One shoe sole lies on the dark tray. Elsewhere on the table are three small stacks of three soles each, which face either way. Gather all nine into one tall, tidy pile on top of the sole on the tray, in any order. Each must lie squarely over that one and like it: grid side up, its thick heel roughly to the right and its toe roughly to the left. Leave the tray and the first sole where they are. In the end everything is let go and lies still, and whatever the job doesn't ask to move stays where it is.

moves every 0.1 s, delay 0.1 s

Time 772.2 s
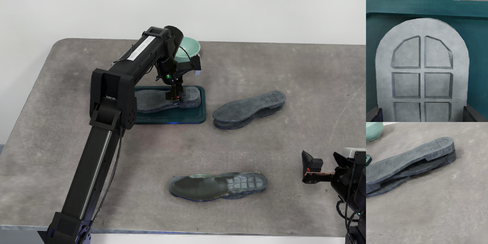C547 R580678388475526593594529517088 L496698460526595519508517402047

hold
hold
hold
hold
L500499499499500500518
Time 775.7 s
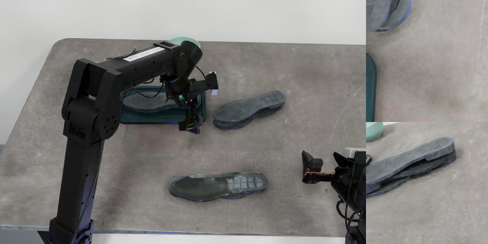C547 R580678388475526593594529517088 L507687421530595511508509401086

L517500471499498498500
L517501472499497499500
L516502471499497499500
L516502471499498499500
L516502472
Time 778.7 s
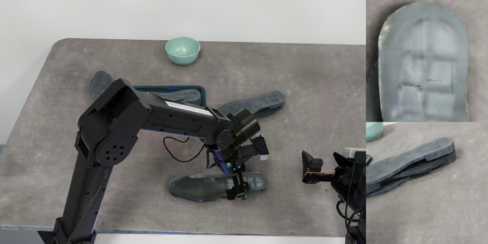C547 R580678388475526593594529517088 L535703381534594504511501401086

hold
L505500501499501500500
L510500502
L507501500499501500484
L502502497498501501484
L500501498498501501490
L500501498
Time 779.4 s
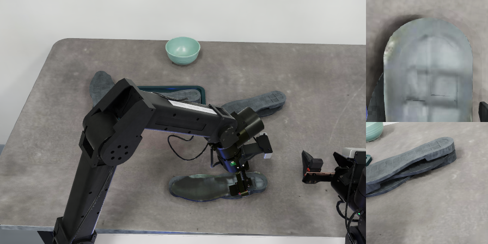C547 R580678388475526593594529517088 L537702382534594504510501401072

L500501498
L500501498
hold
L500501499500500500460
L500500500500500500460
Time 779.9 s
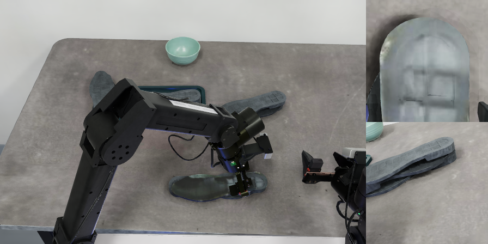C547 R580678388475526593594529517088 L537702382533594503510499401064

L500500500500500500460
L500500501501500500460
L500500501501500500460
L500500501501500500460
L500492501
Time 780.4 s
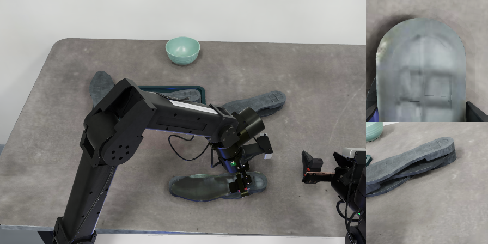C547 R580678388475526593594529517088 L537702382533594502510499401054

L500484501
L496469508
L493457514501501498490
L493469510
L496487502
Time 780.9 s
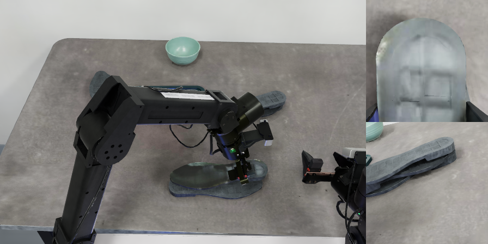C547 R580678388475526593594529517088 L536692385534594505510501401054

L500499496
L501499497
L501499498
L502499498
L501499499
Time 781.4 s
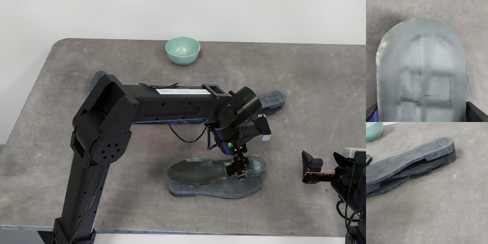C547 R580678388475526593594529517088 L535690386534594504509500400054

hold
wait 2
L498498509
L495497518501500500490
L491495528
L488494531502500500490
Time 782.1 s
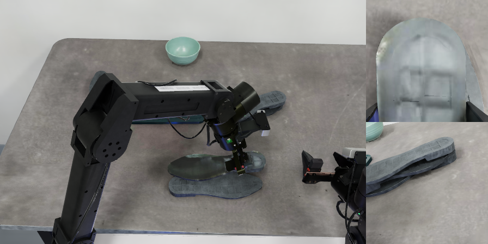C547 R580678388475526593594529517088 L534689389535594504509501400054

L487492531
L487490530501502500490
L486488529501502500490
L484487527
L483485525501501500490
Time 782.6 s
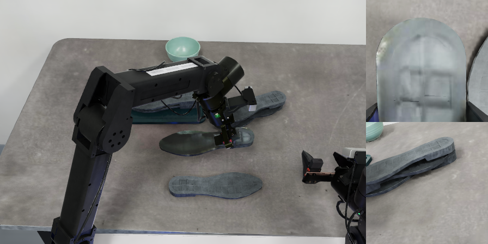C547 R580678388475526593594529517088 L528683405536593507509504400054

L483485524
L483483522501502500490
L482482521
L482480519501502500490
L481480518
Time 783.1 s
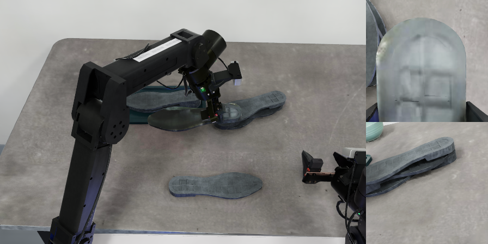C547 R580678388475526593594529517088 L521674418537592509508507401054

L481481518500501500490
L480482518500501500490
L479485519500501500490
L479486521501501500490
L479493524
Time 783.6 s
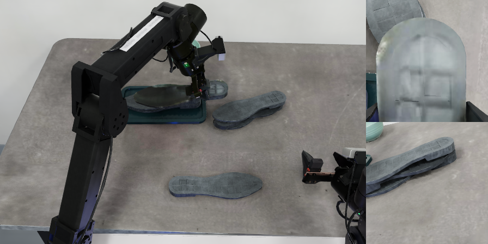C547 R580678388475526593594529517088 L511664429538592512508510401054

L480499525501501500490
L482510525
L485515525500502500490
L488522524500502500490
L490525522501501500490
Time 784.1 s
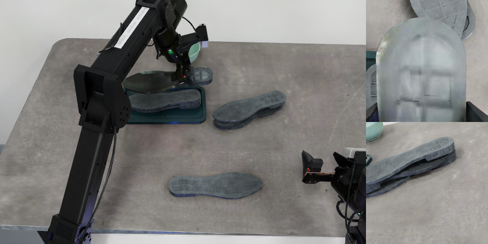C547 R580678388475526593594529517088 L503665442538591514508512401054

L493527522
L495529522
L494531521501501499490
L494531520
L494529519
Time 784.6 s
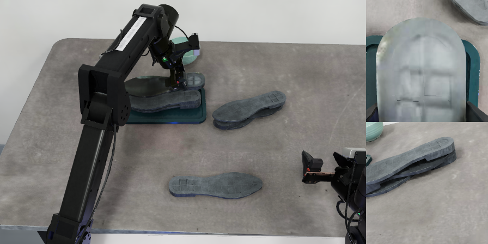C547 R580678388475526593594529517088 L499678452538591515507514401054

L496528515501501499490
L497521512
L499517510
L500516507
L500514505
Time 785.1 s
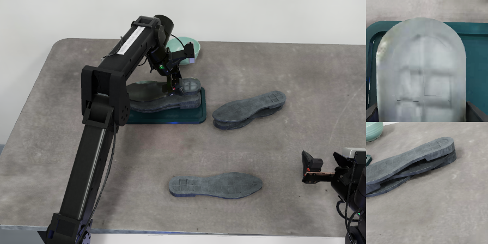C547 R580678388475526593594529517088 L496689458539591517507515401054

L500512504
L500511503
L501511502
L501510502
L501509501
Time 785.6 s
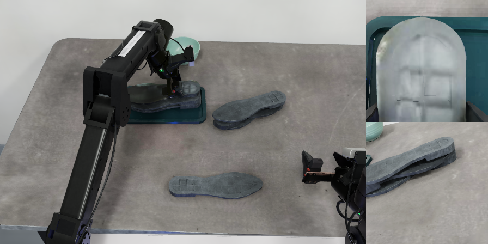C547 R580678388475526593594529517088 L496692460539590517507516401054

L501508500
L501508500
L501507500
L501506499
L501504499
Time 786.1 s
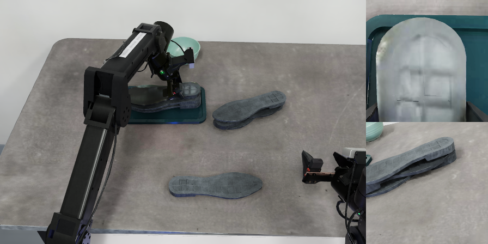C547 R580678388475526593594529517088 L496694460539590517507516401054

L501504499
L501503499
L500503500
L500502500
hold
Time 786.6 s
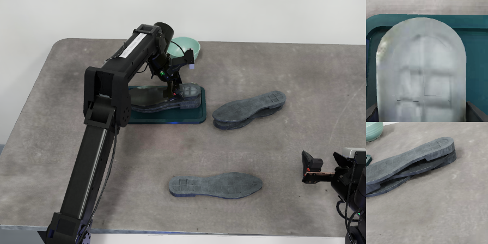C547 R580678388475526593594529517088 L497695460539590516507515401054

L500501499500500500514
L500500499500500500512
L500499500501500500510
L500497501
hold
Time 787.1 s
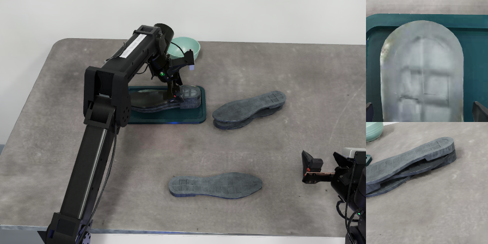C547 R580678388475526593594529517088 L497695460540590516507515401064

hold
L494490496500500500523
L489480492500500500523
L481464487500500500513
L476455483
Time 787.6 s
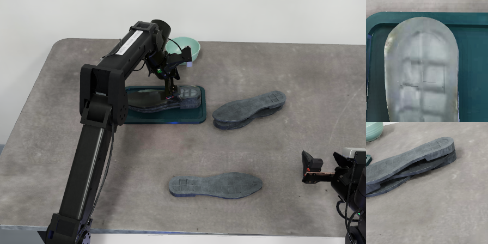C547 R580678388475526593594529517088 L494690458540590517507516402085

L484471487
L494491493
L500505496
L501505497
L501504498
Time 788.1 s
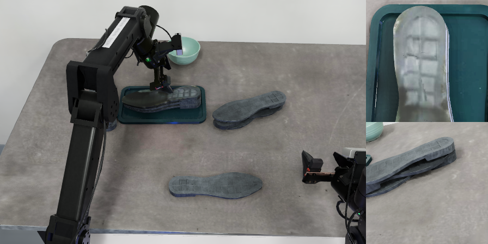C547 R580678388475526593594528517088 L488679455540590518507516402086

L501503499
L501502499
hold
hold
hold
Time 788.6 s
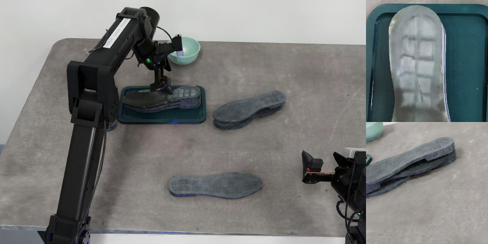C547 R580678388475526593594528517088 L489680455540590517507516401086

hold
L501502492498499502500
L503504483496499503500
L504503473495499505500
L504501469495499507500
L504502468496499508500
L504504467496499508500
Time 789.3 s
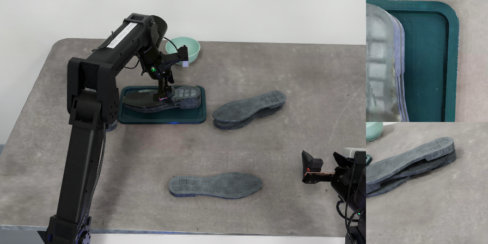C547 R580678388475526593594528517088 L491683443534594508505507400086

L504504468496498508500
L503504469496498508500
L503504468497498509500
L503503467497499509500
L504503468498499509500
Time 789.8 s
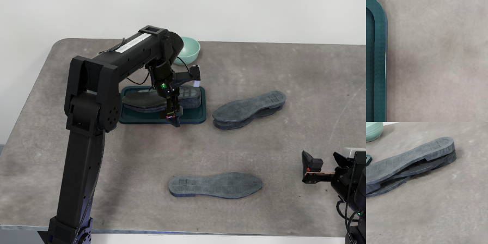C547 R580678388475526593594528517088 L494687426522598500505499400086

L503504467498499509500
L502504467499498510500
L503503468500498510500
L503503469500499510500
L503504469501499509500
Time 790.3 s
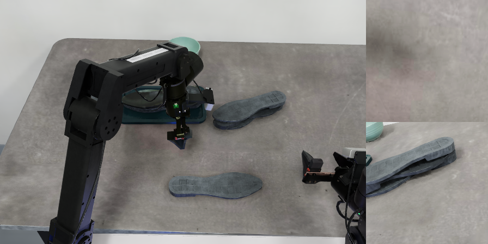C547 R580678388475526593594528517088 L497690409507600495504495400086

L503506468501499509500
L504506469502499509500
L504508470502499509500
L504509471503499509500
L504511475504499508500
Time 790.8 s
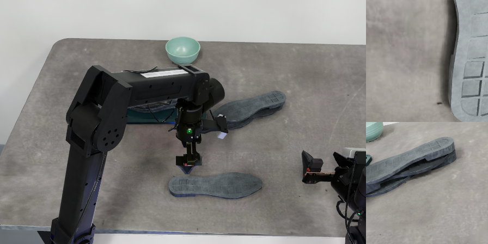C547 R580678388475526593594528517088 L500695393494600495503495400086

L504511480504499507500
L503509487504499505500
L503509492503499504500
L502509494502499503500
L501508496502499503500
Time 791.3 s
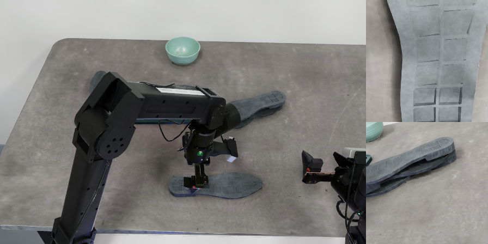C547 R580678388475526593594528517088 L503700384485599497503498400086

L500506497502500502500
L500505499502500502500
L500505501
L500505501
L500503502
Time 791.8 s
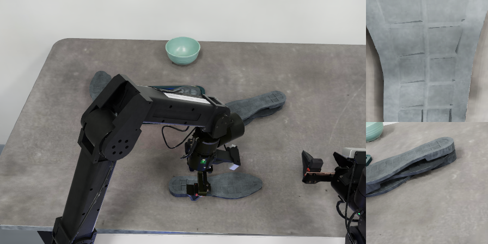C547 R580678388475526593594528517088 L504704382483599498502498400086

L500502502
L499502502
L499501502
L498500502
L498498502
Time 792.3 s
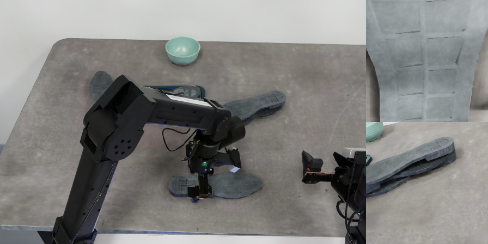C547 R580678388475526593594528517088 L504706381484599498502498400086

L498498502
L498498502
L498498502
L498499501
hold
hold
